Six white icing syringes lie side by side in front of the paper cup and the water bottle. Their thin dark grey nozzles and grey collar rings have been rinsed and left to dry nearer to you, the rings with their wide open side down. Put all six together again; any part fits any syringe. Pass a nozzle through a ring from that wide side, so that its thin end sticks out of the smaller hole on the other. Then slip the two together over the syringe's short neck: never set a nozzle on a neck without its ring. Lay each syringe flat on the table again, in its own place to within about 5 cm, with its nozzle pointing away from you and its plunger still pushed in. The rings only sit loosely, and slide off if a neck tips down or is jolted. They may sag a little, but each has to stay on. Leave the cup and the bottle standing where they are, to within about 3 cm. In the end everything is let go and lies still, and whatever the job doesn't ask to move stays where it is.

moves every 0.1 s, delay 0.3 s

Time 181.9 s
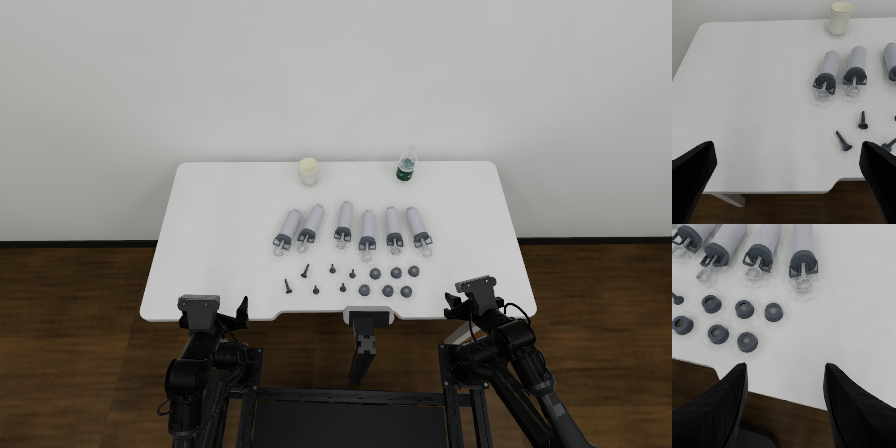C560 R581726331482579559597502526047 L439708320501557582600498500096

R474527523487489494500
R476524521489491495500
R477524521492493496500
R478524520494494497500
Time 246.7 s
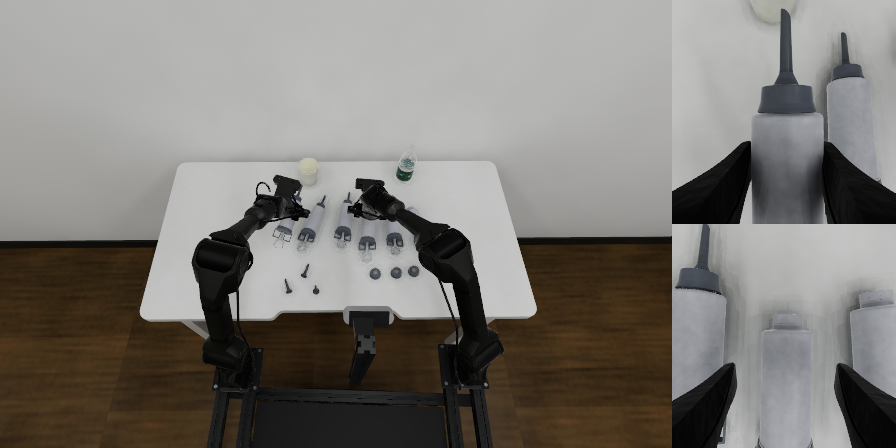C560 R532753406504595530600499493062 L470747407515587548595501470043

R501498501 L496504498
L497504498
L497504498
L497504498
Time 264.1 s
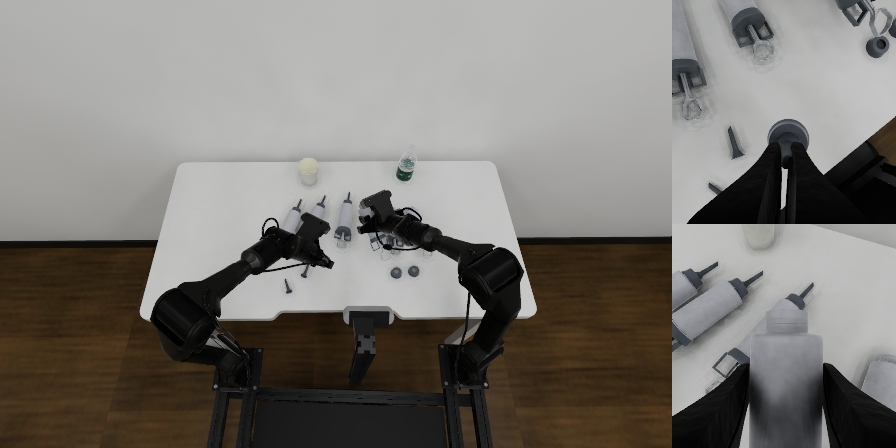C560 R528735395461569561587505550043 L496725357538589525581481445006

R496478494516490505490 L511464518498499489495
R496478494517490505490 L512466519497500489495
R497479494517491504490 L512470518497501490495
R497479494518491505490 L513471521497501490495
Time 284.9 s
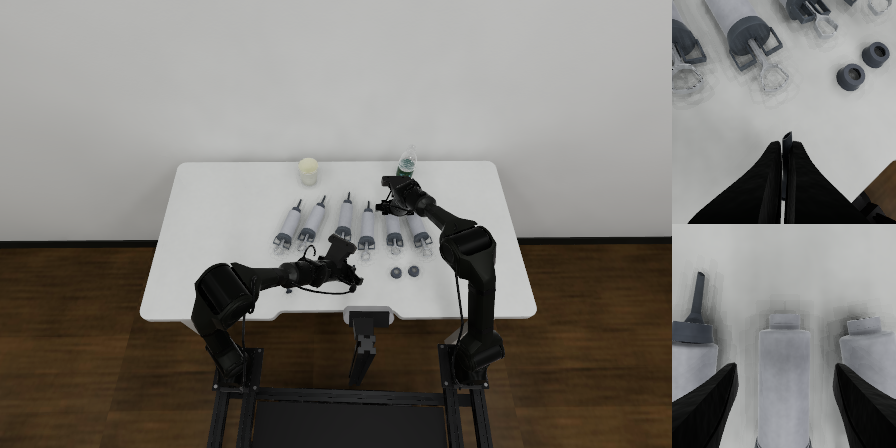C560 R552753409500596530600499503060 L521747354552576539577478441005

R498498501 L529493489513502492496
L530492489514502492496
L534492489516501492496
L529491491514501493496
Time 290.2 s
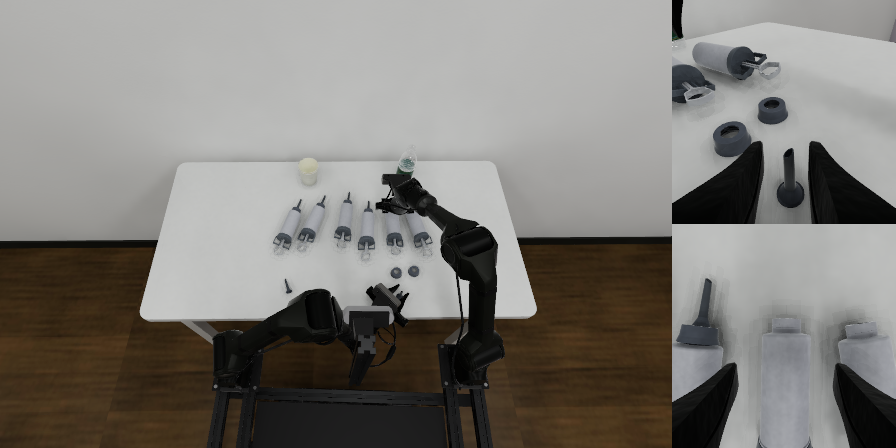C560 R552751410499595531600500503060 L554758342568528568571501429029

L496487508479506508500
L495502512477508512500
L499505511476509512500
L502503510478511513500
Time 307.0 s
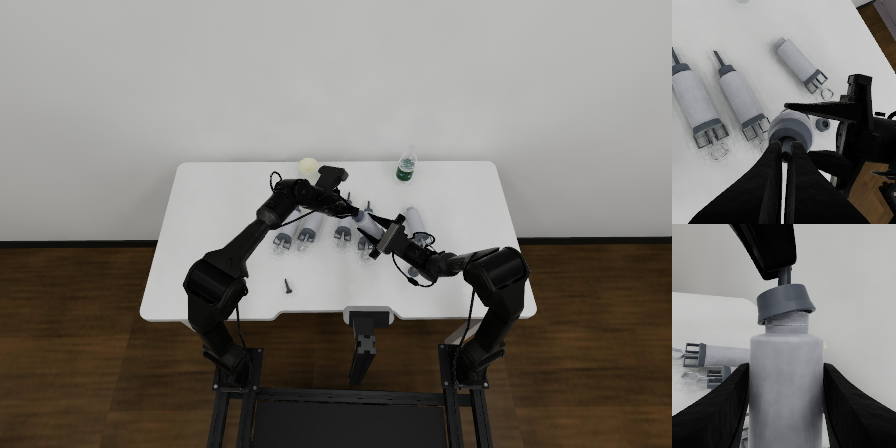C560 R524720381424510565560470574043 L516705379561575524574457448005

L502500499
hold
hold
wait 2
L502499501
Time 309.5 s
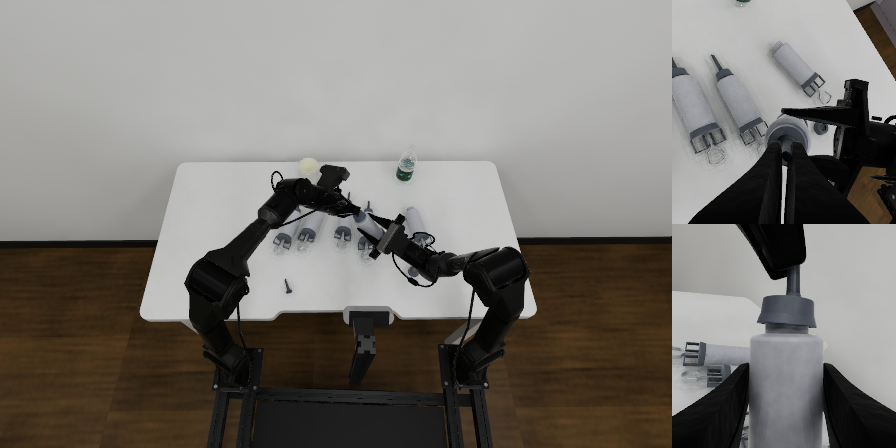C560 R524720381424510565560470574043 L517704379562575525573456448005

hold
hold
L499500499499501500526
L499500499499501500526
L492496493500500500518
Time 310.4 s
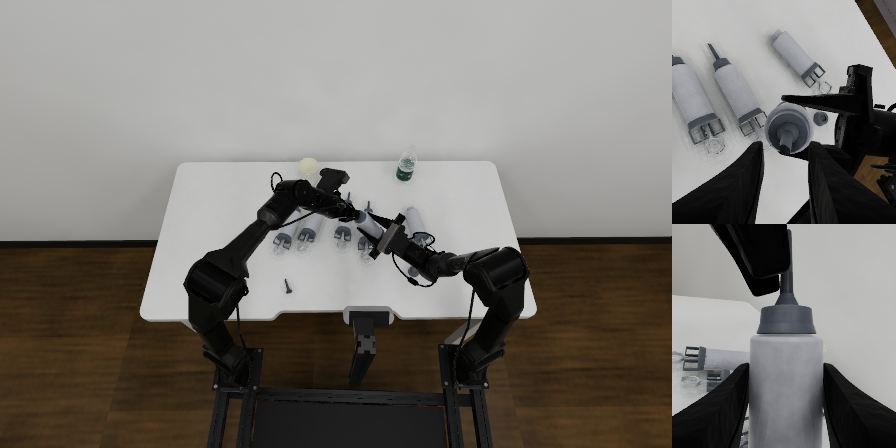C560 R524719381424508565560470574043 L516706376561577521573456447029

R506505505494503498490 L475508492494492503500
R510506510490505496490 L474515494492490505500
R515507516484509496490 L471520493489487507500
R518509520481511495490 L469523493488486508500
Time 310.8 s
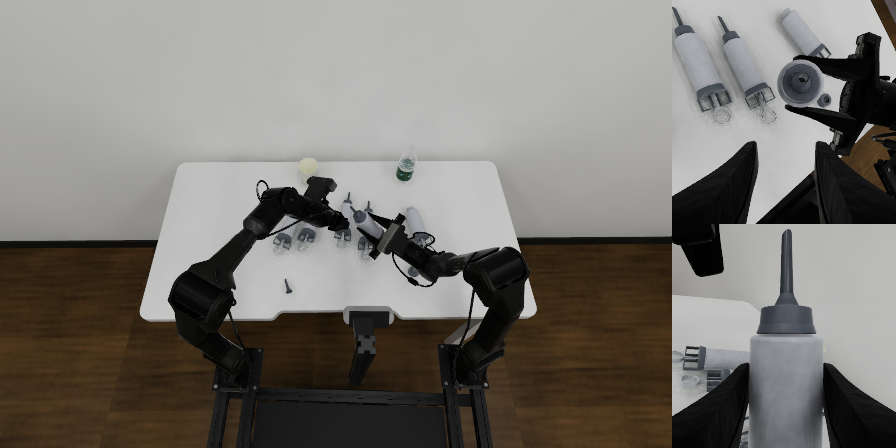C560 R524720381424510565560470574043 L507707370558579519576455453037

R521512521479513496490 L469523493488486508500
R522514521479514496490 L470524493489487508500
R522515520479515496490 L471524493489487508500
R521515520479516496490 L471524494489487508500
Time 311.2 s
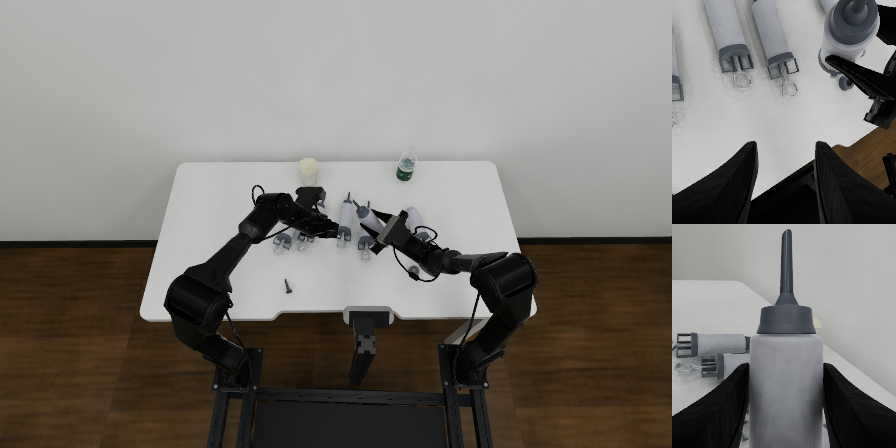C560 R528722386432525569566479572043 L499715366549586514585457470037

R521516520479516496490 L472524494489487508500
R521517519479517497490 L472525494488487509500
R521518518480517497490 L473527494488487509500
R522521518480517496490 L473529494487487509500
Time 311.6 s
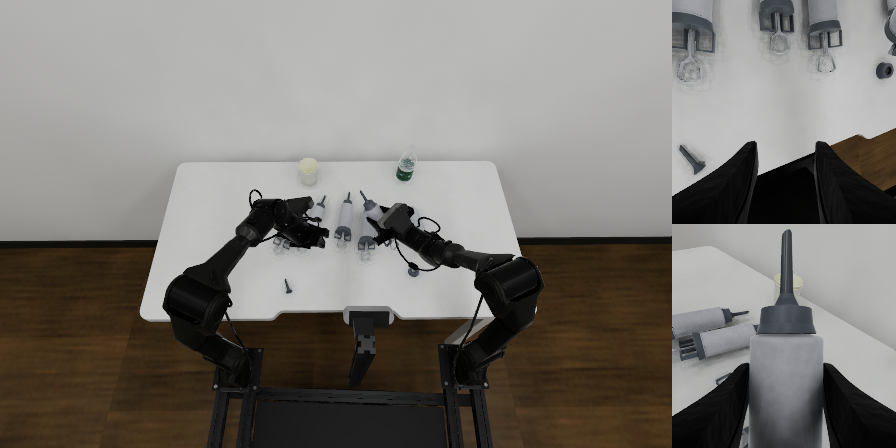C560 R534726392445544571576491565043 L490724362539592507591462487037

R521524517480518495490 L474530494487487510500
R522526516480519495490 L474530494487488510500
R521527515481519495490 L474530494487488510500
R519528514481519496490 L475530494486488510500
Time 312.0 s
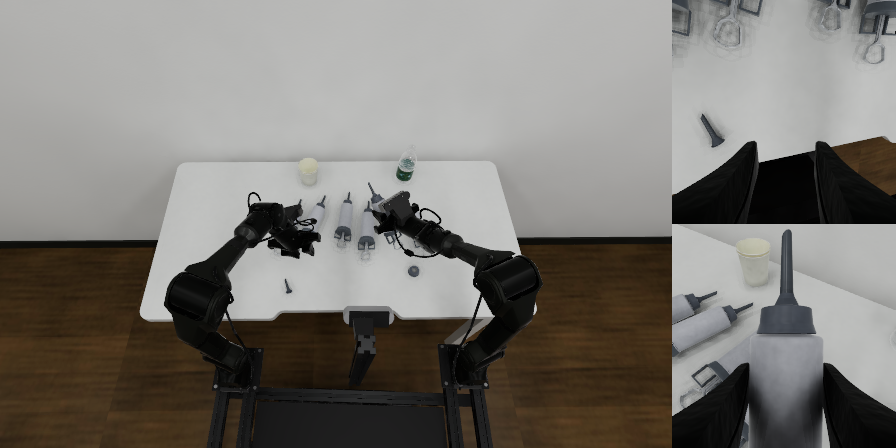C560 R539730399459560569586500551043 L482732359530595498595470505037

R518528513481520496490 L475530494486489510500
R517527512483519496490 L477528494487490510500
R514521508487514497490 L482521496491492508500
R512519506489512497490 L485517497493493507500
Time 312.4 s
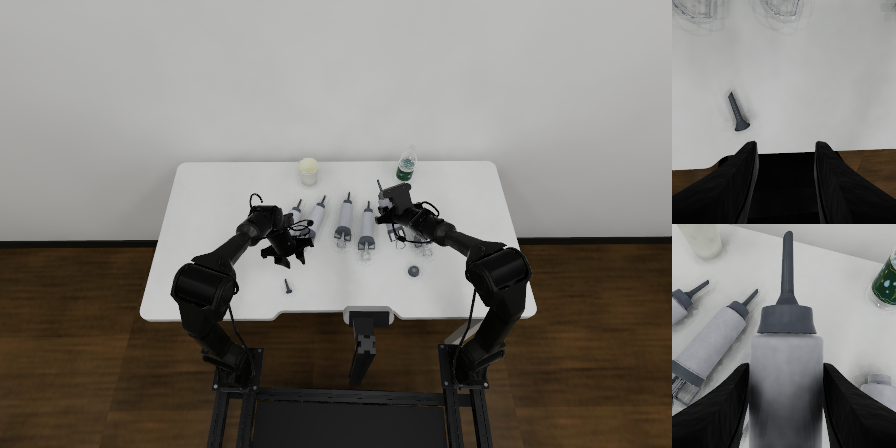C560 R545737404476574563595503532043 L475742356521597486596482520037

R511517505491510497490 L487515498494494506500
R510516504491511497490 L487514498494494505500
R509515503492510497490 L488513498494495505500
R508514502493508497490 L490511499495496504500
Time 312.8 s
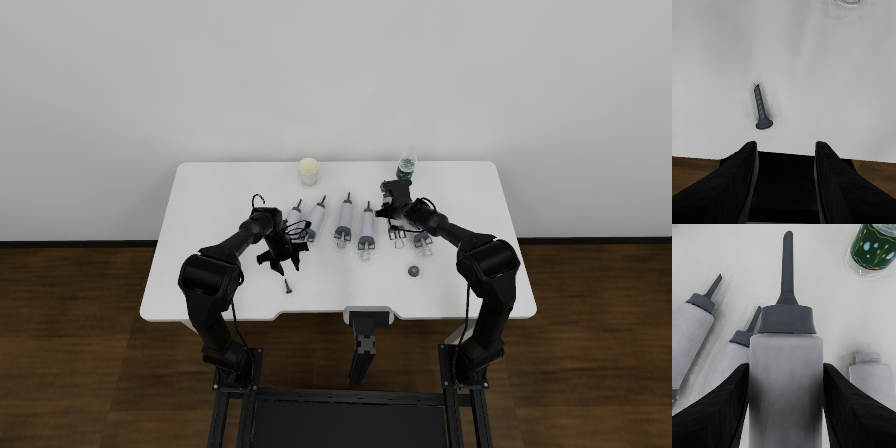C560 R548741407487581557598502519043 L471748355516596478596491528037

R508513503494507497490 L491509499496496504500
R508512503494507497490 L491509500496496504500
R508512503494507497490 L491509500496496504500
R508512502494506498490 L491508500496497504500
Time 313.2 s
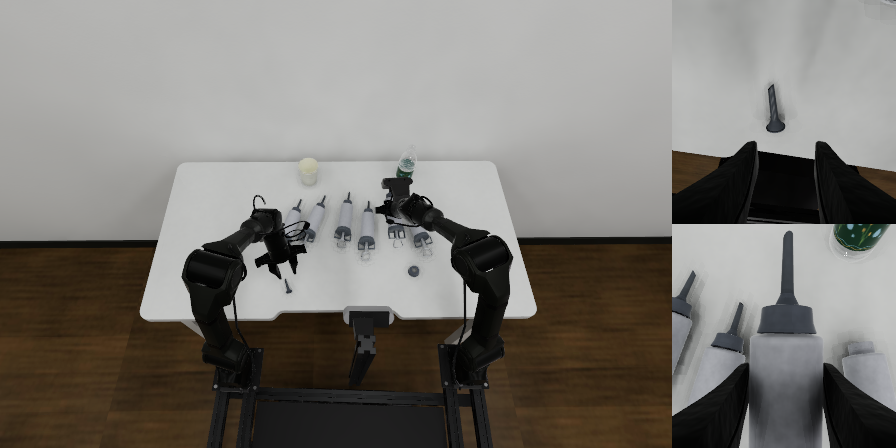C560 R550744409494585553600502509043 L469751353513595473595496532037

R507510500496504498490 L493505501498498503500
R505508498497503499490 L495503503
R504507498497503499490 L496501504
R504506498498502499490 L496501503
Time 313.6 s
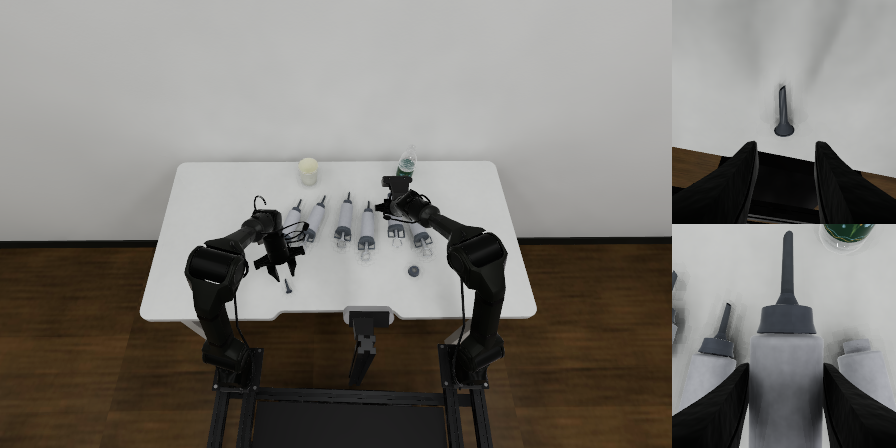C560 R551746410498587550600500505043 L467754352511594469594500534037

R504506498498502499490 L496501504
R504506498 L496501504
R504506498 L497501503
R503504499 L499500503
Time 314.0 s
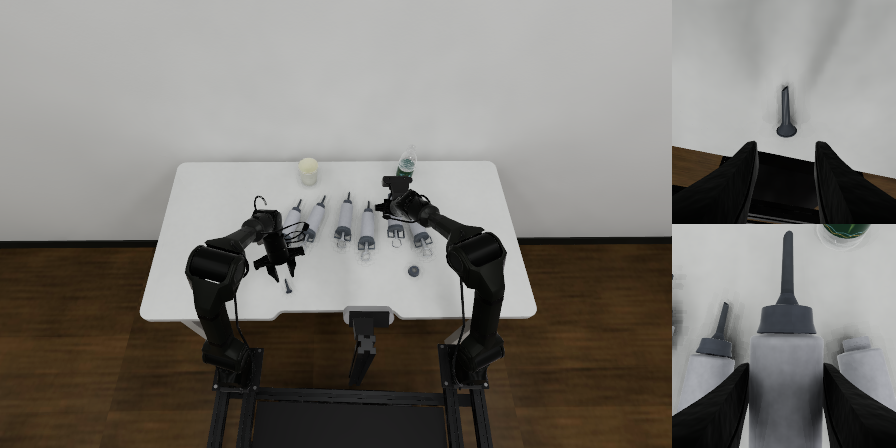C560 R551746410498587549600501503043 L467754352511594469594500534037

R502502499 L500499502
R502501500 L500499502
hold
hold
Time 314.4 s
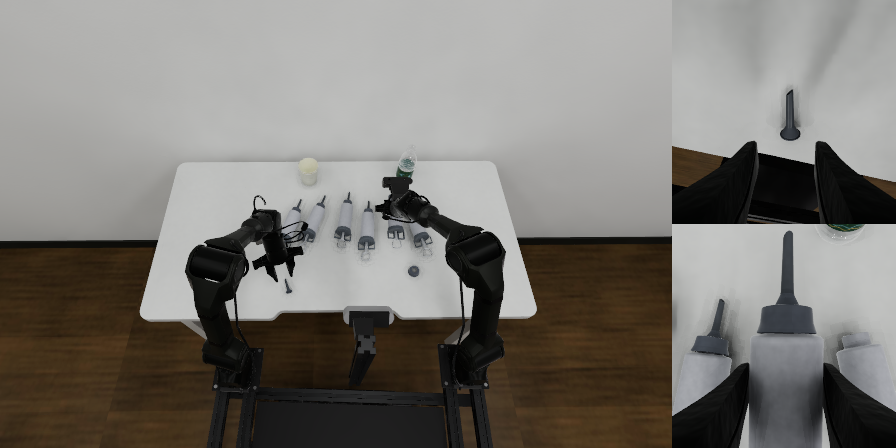C560 R551748410499588548600500502043 L466754353510595469594501535037

hold
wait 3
R500511500496499499490 L501513499500500500489
R500523500492499499490 L501526498500500500489
R499534500488499500490 L501534498500500500493
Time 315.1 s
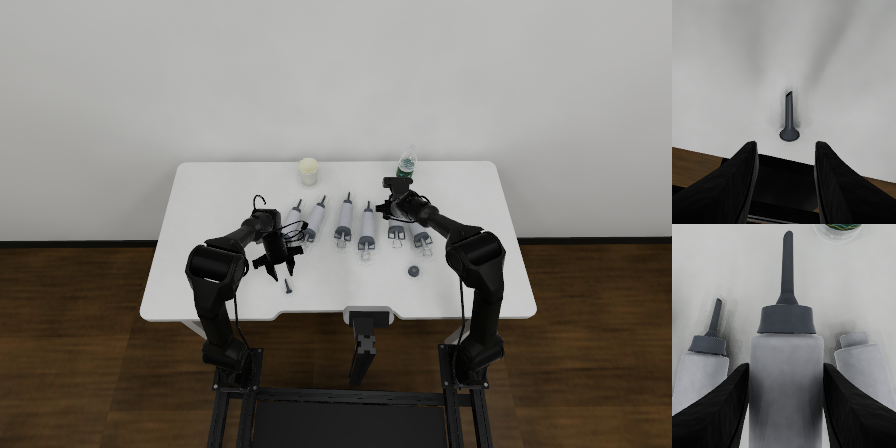C560 R552748410499588548600500502043 L466754353510595469594501535037

R499538499487500500490 L501536498
R498530499489500501490 L502529499
R498522499492500501490 L502521499
R498514500495500501490 L503512499
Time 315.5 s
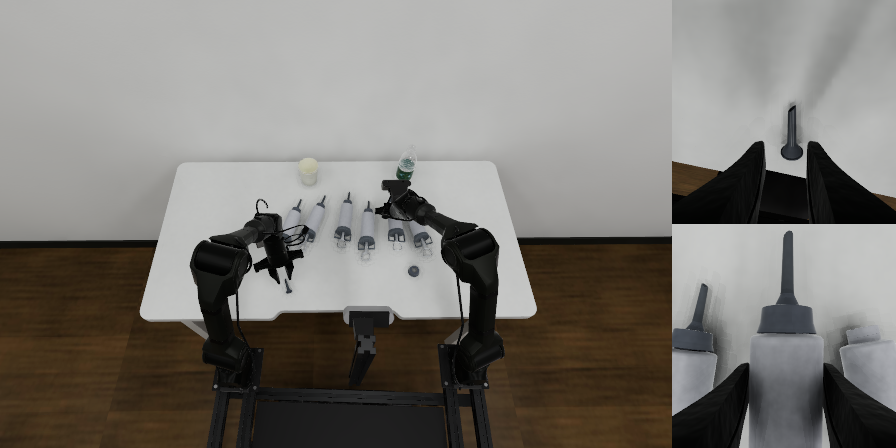C560 R552758410500592538600499502043 L465762353509594468593503535027

R498510501496500501490 L503507499
R498506501 L503504499
R498502501 L502504499
R498502499 L502504499
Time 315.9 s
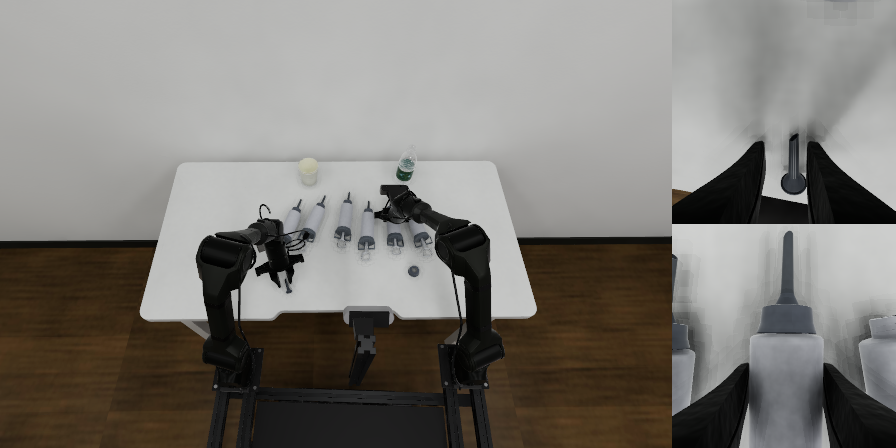C560 R552764409501595531600499502043 L465767353509594468594503535027

R499503498 L503503498
R499503498 L502502499
R499503498 L501502499
R499503499 L501502498500500499474
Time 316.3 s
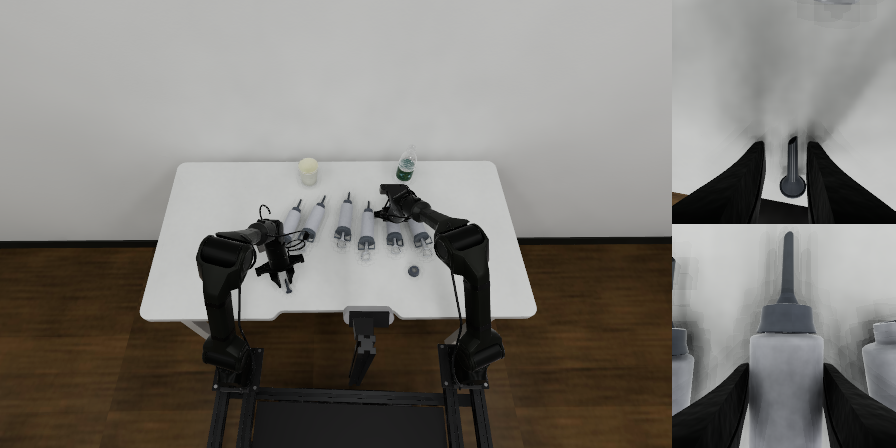C560 R552764410500595531600499503043 L466767353509594469594503535026

R499503499 L501502498500500500474
R499503499500500500519 L500487499500501500487
R500503498500500500519 L500472500
R500502499500500500513 L500473501
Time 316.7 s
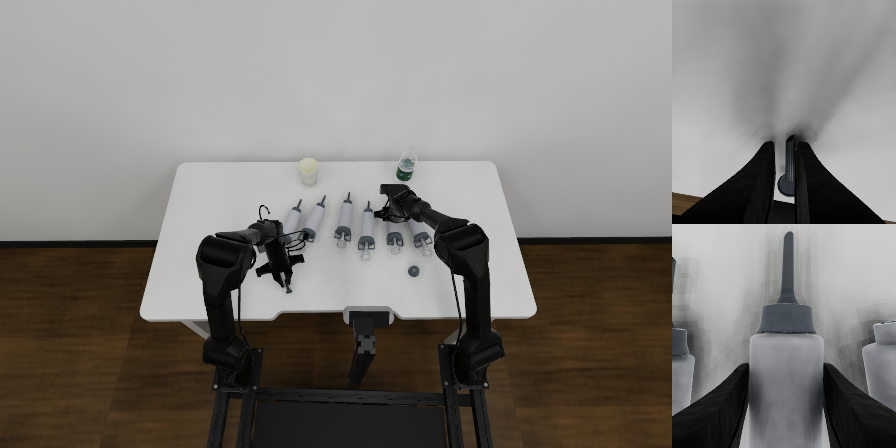C560 R552764410500595531600499503043 L466767352510594468593502536005

R499489500 L504462501505501498500
R498479501 L508454504509502496496
R500465501 L513458505515503494496
R500452503503499500500 L516470503517504493496
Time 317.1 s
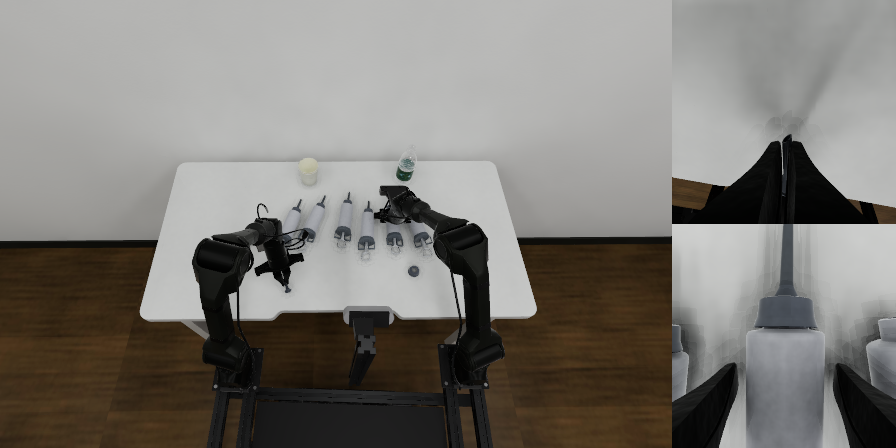C560 R552766409500596529600499502060 L466762352511595470594500535005

R500458504504499500500 L512483501513503494496
R513466503504495501500 L514488505515504493496
R526474502503491501500 L517488507518505493496
R526481501502492501500 L514489507515504494496
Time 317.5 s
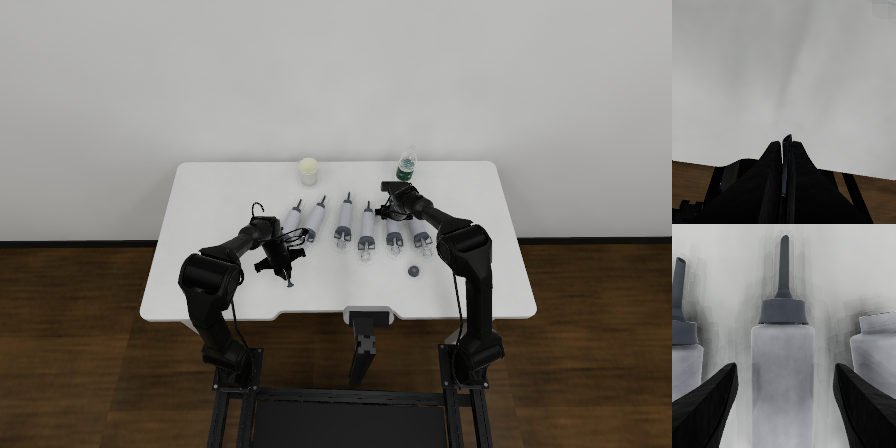C560 R553756409500596530600499502060 L470752352516597484594490532005

R532488502502491501500 L516489507517504494496
R535493503502489500500 L518488508519505493496
R527494503502490500500 L515489507516504494496
R522495504503493500500 L518488508517505494496
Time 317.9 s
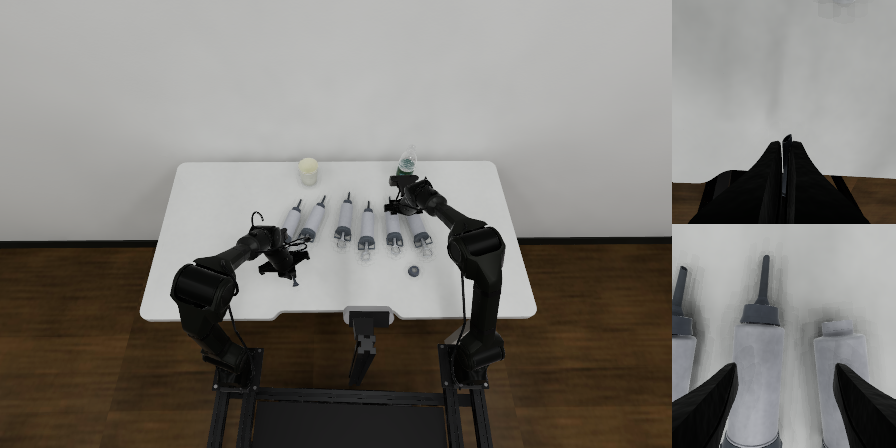C560 R560752409497596529599500510060 L474751353522598498595480526005

R517496504503494501500 L520487508520506494496
R510495503504496501500 L525486509523507493496
R506493503503497501500 L526486510525508493496
R502492504503499500500 L528485511525508494496
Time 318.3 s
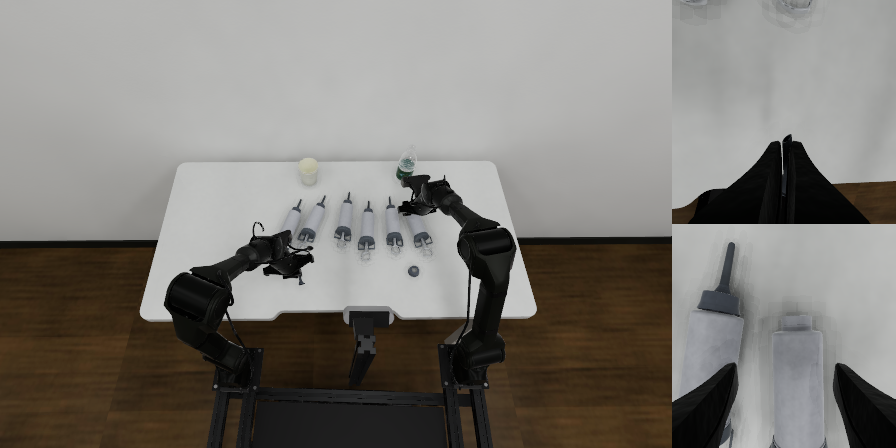C560 R569753409494596528598500520060 L479750353527595513594471516005

R501491504503499500500 L528485511525508495496
R500491504503500500500 L530485511526508496496
R500491504503500500500 L530485511526508496496
R501493504503500500500 L531485511526508497496
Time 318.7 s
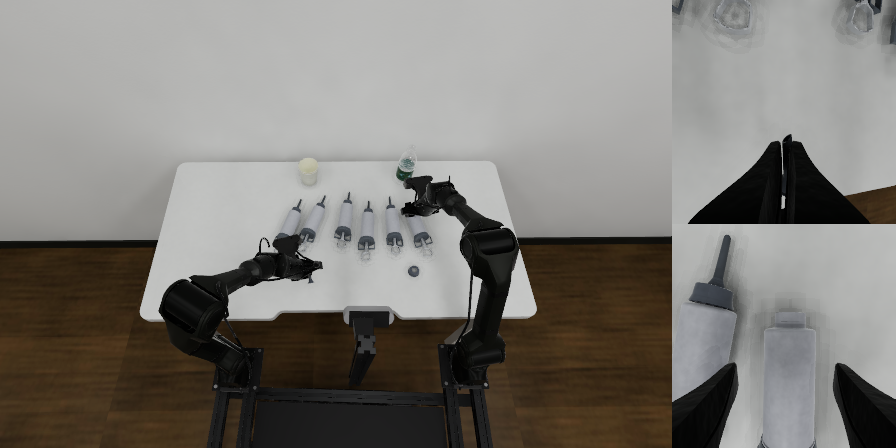C560 R570753409493596528598501522060 L487749355534588533593464499005

R500495503 L531487510525508499496
R500497502 L530490510525507502496
L529491510525506503496
L529492509525506504496
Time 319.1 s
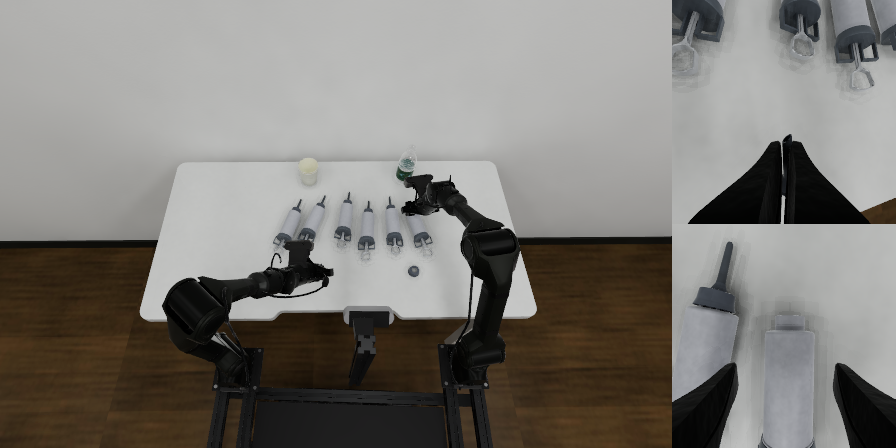C560 R570751410493595530598501522060 L497747357541575551591464480005

L529492509525505504496
L529492509524504505496
L529492509524503505496
L529495509524503505496
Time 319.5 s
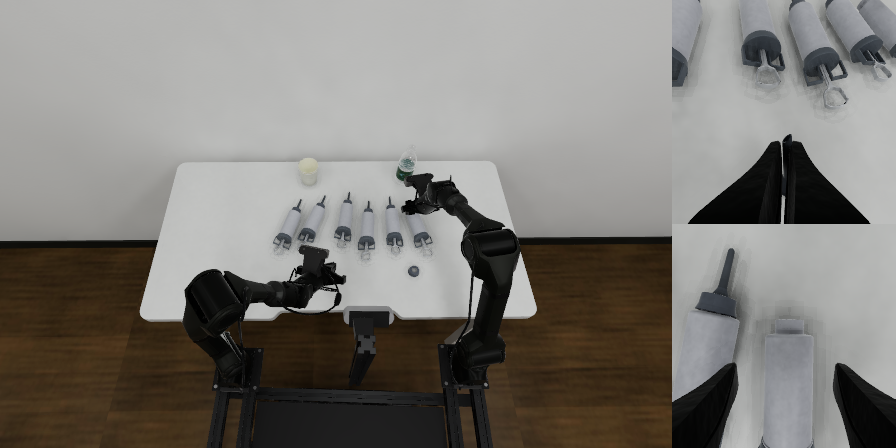C560 R570751410493595531598501522060 L505747358541563566591477465005

L527498509523502504496
L523499507518501502496
L516500506511500500496
L512501505506500498496
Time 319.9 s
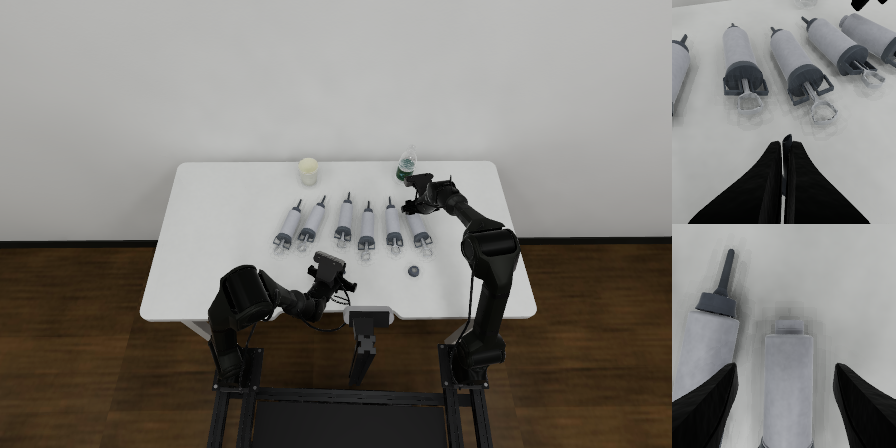C560 R570751410493595531598500522060 L512749360539549578590496457005

L509502504503500497496
L509502503502501496496
L509501502502501496496
L510501502502501496496
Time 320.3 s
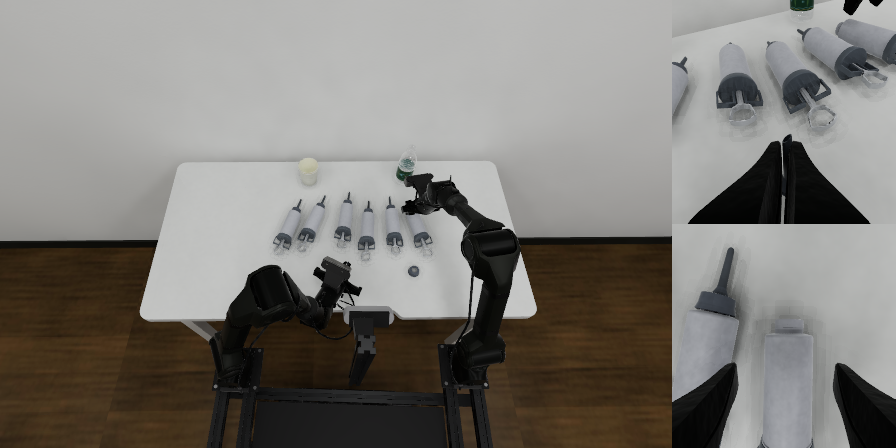C560 R570751410493595530598500522060 L514753361537544582590503457005

L510501502502501496496
L511499502502501496496
L512495502502502496496
L512493502501502496496
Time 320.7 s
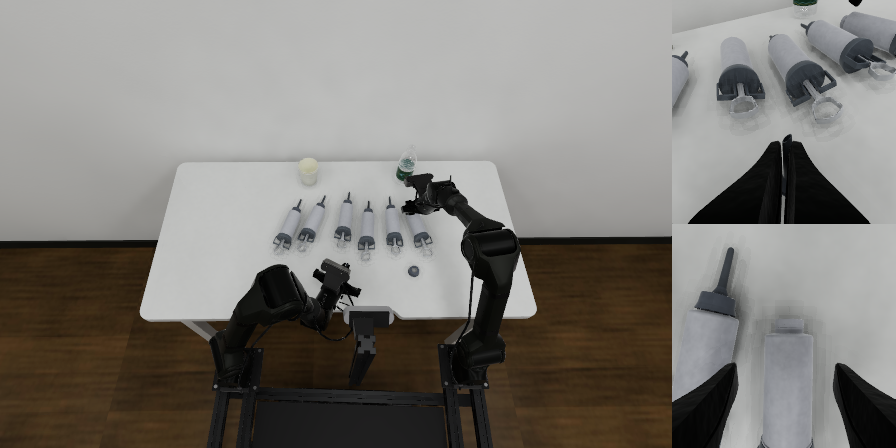C560 R570751410493595530598500522060 L513756361536543583591503458005

L512492502501502496496
L511492502501502496496
L511493502501502496496
L509494501501501496496
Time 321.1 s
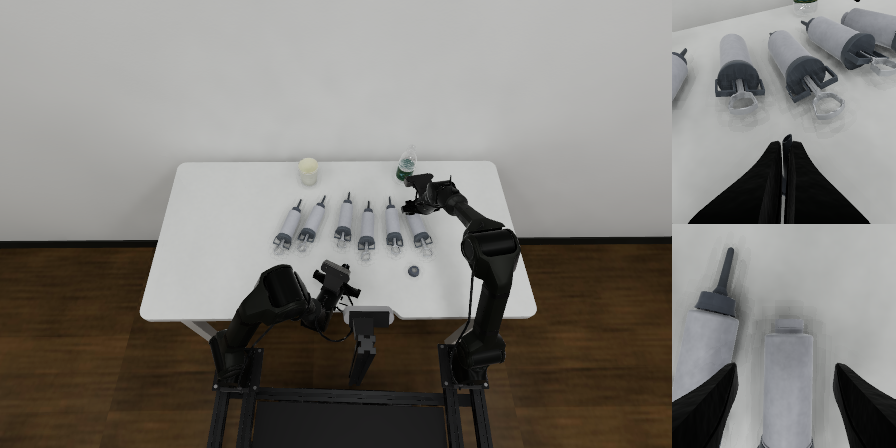C560 R570751410493595531598500522060 L513756361537543583591504458005

L505495501
L502497501
hold
hold
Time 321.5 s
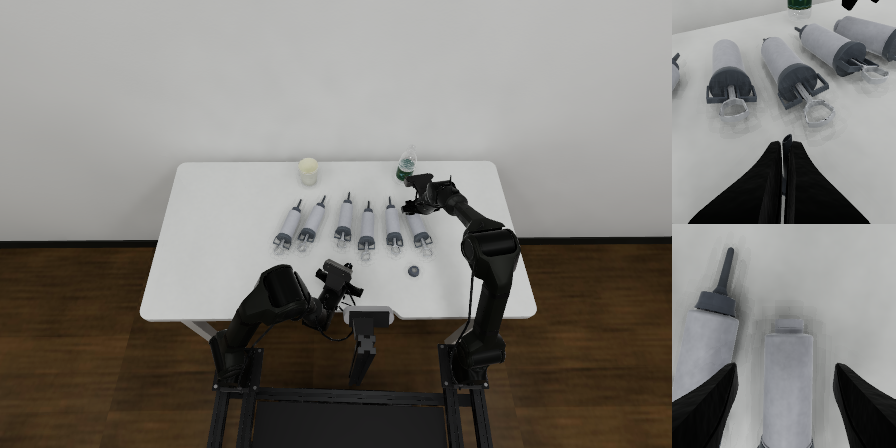C560 R570751410493595531598500522060 L516755361539541583590501457005

hold
L500505500
L500511500
L500514499
L500515499
L500512500
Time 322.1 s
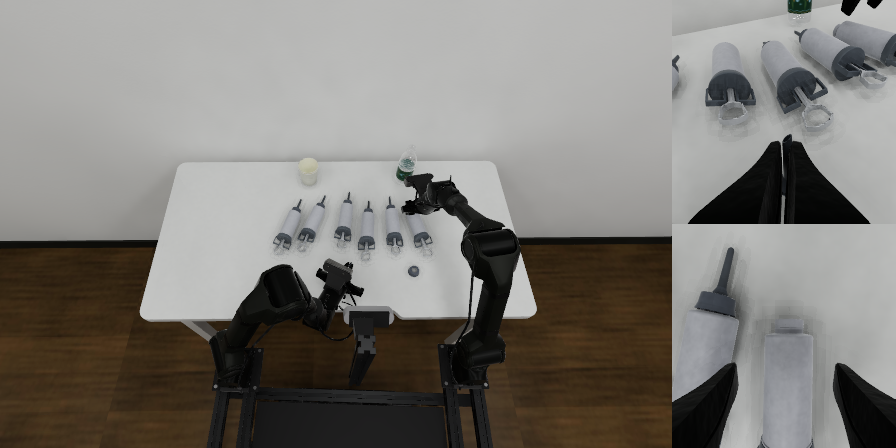C560 R570751410493595531598500522060 L516755362539540583590500457005

L500511500
L499508500
L499506500
L498504500
